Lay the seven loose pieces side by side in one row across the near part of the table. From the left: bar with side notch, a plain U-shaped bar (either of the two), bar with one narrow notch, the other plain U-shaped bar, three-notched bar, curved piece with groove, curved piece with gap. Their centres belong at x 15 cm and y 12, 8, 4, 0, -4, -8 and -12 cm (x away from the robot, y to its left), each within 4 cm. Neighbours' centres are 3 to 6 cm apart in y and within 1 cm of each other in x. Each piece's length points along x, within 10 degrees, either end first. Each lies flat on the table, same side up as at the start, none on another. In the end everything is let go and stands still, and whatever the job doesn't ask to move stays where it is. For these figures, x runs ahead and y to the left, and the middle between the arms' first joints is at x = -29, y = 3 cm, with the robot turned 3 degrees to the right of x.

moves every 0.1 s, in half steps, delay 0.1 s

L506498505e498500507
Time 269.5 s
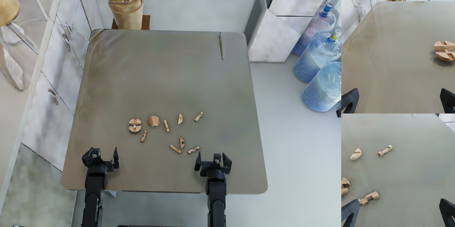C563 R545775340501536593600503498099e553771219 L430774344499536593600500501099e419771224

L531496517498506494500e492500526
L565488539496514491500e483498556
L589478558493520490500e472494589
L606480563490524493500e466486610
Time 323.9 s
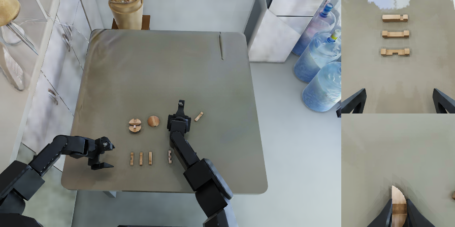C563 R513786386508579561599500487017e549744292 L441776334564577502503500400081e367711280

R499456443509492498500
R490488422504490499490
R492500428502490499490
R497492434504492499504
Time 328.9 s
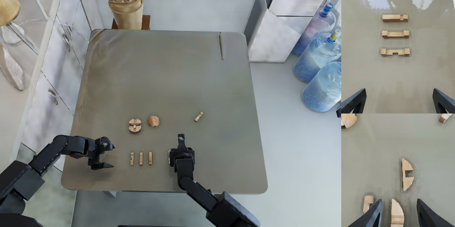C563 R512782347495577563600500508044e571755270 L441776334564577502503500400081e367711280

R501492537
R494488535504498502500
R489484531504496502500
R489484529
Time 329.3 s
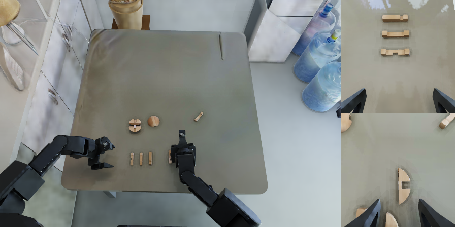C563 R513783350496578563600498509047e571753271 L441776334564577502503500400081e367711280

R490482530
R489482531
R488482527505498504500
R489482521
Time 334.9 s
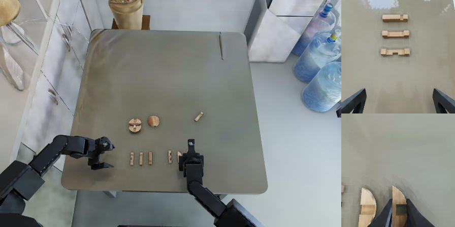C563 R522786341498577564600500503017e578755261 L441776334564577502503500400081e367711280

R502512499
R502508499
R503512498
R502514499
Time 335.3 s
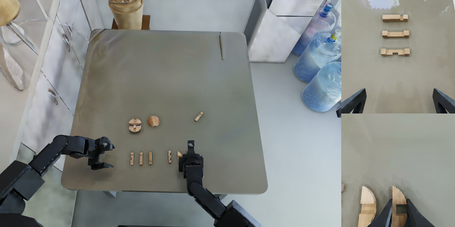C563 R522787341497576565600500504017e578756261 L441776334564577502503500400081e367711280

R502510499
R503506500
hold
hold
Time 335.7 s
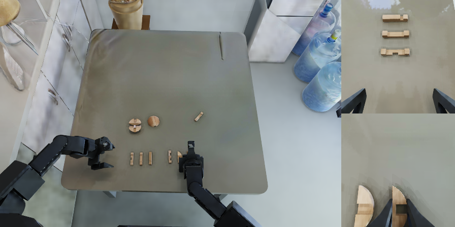C563 R522789341498576564600499504017e578756260 L441776334564577502503500400081e367711280

R503500500500502500520
R503500500500502500520
R500500500500500500516
hold
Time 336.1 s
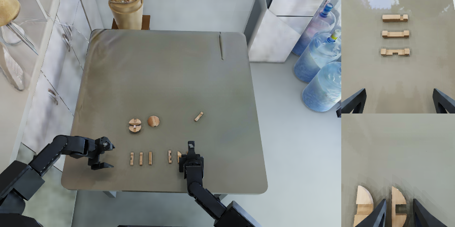C563 R522789341498576564600499504035e578756260 L441776334564577502503500400081e367711280

hold
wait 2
R504476505500504500500
R506452508500508500500
R503438533506520501500
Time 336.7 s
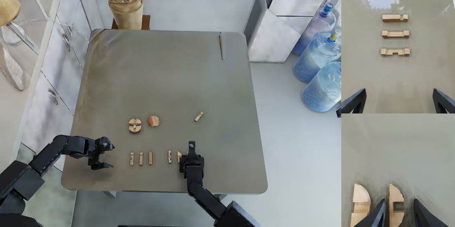C563 R524789340501579562600499501035e577756261 L441776334564577502503500400081e367711280

R494432558508530501500
R484452578508528504506
R493476586506526501507
R514496580500528500504
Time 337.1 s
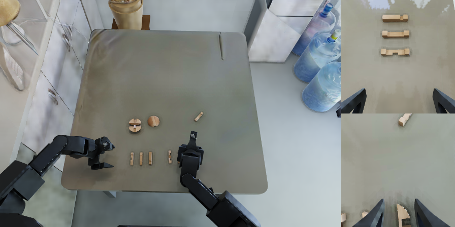C563 R524780349512577563598500482039e570755270 L441776334564577502503500400081e367711280

R517492585502526499500
R511486587503526500500
R509488584502526499500
R509490581500526500500
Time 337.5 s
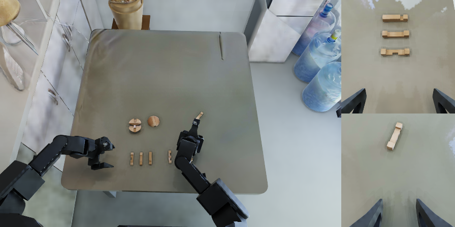C563 R527781363524577560593499464041e561752279 L441776334564577502503500400081e367711280

R510494576500524500500
R510494566500522500500
R506494551500518500500
R502492536500510500500
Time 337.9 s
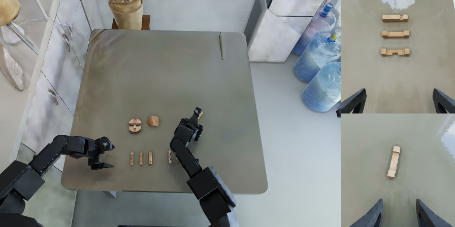C563 R529781376533576556587499450041e551748288 L441776334564577502503500400081e367711280

R500492530500510500500
R502490532503512500500
R496488531501512502500
R495486526501510502500
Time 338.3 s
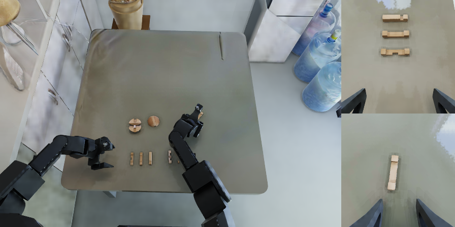C563 R531783380537577552582498443041e546745292 L441776334564577502503500400081e367711280

R498486527503510500500
R499488526503510500500
R495488524501508502500
R494486522501506502500
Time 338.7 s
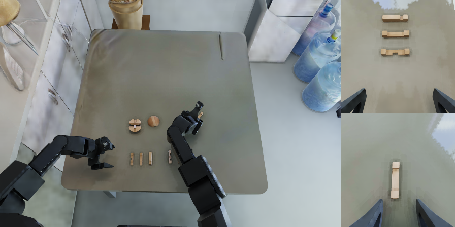C563 R531783383541577549578498438041e541743295 L441776334564577502503500400081e367711280

R496484518
R495482514
R494482512
R494482512
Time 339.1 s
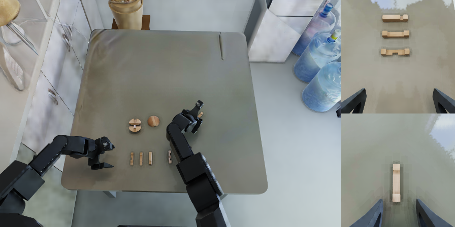C563 R532784384542577548577498436041e539741297 L441776334564577502503500400081e367711280

R494480512
R493480513
R493482510
R494492505
hold
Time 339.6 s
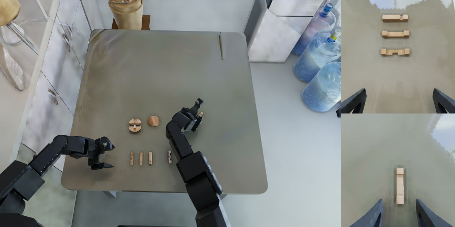C563 R531781386542576549577499436041e539740297 L441776334564577502503500400081e367711280

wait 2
R504512505
R508522507
R510526503
R510520503
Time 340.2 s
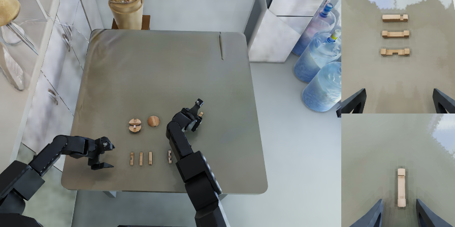C563 R532784387541576550577500436041e538740297 L441776334564577502503500400081e367711280

R506516505
R505514506
R505512506
R502508503
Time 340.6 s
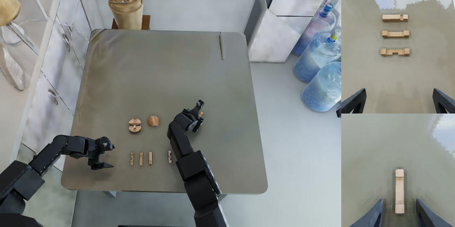C563 R533787387542576550577499436041e538740297 L441776334564577502503500400081e367711280

R504506502
R502506503e506490508
R502506503e506490508
R511496504501500494500
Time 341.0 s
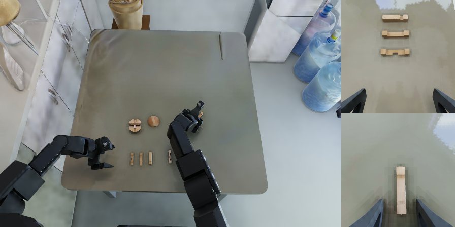C563 R531789388540577549577501436041e537739298 L441776334564577502503500400081e367711280

R513500500
R511498501
R512498503
R512498503
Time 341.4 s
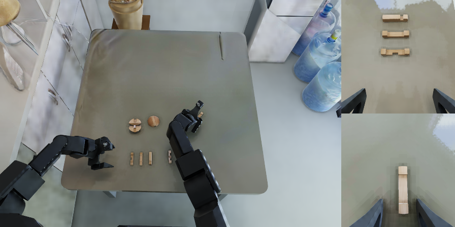C563 R532789388540577549577501436041e537739299 L441776334564577502503500400081e367711280

R507498502
R506498501
R504498502
R504498502
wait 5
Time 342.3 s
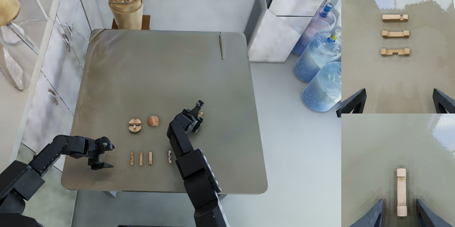C563 R533789388541577549577500436041e537739299 L441776334564577502503500400081e367711280

hold
hold
hold
R500500500500500500466
R500500500500500500466
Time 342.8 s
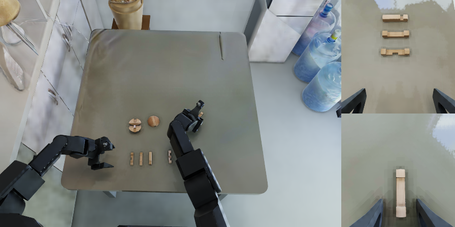C563 R533789388541577549577500436034e537738299 L441776334564577502503500400081e367711280

R500500500500500500479
hold
hold
hold
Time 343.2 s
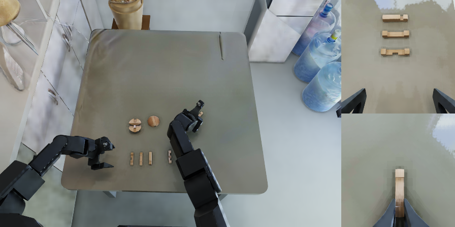C563 R533789388541577549577500436010e538738299 L441776334564577502503500400081e367711280

R502476503500496500500
R506450508500492500500
R489444489504482499500
R462450466507476500500
R451478462506478501500
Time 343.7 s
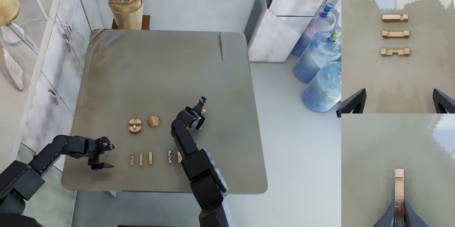C563 R535781387540577550580498440010e544738298 L441776334564577502503500400081e367711280

R443508448501480502500
R446504443501482502500
R442504434502480503500
R455508451501484502500
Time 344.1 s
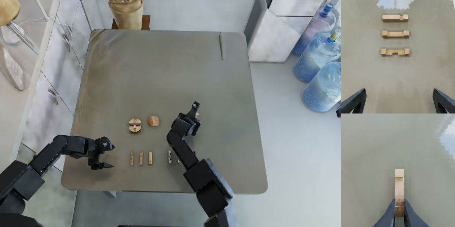C563 R526779379533576555586498450010e549744293 L441776334564577502503500400081e367711280

R454506450501484502500
R451502442501484502500
R441508429500480503500
R453514445498484504500
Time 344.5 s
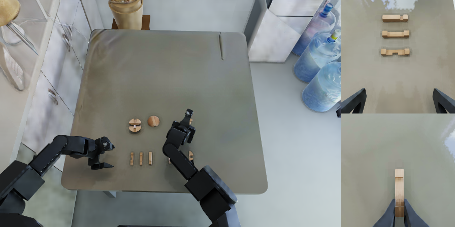C563 R519778370528576559591498458010e551747289 L441776334564577502503500400081e367711280

R454508447500484503500
R454504440500484503500
R443508425500480503500
R453512442498484501500
